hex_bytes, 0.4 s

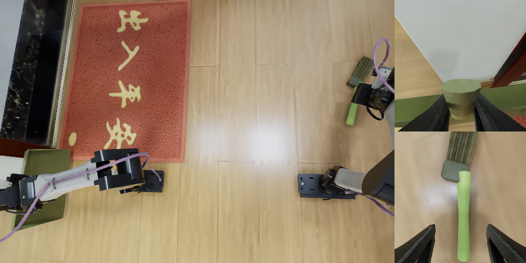R 474 895 293, 14 91 39, 95 0 -33, 55. L -695 738 -23, -82 57 10, 17 7 98, 24. Camera 1001, -13 97 20, 99 13 0

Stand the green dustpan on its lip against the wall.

8008008008008008006327DB76C80081684F831FFF
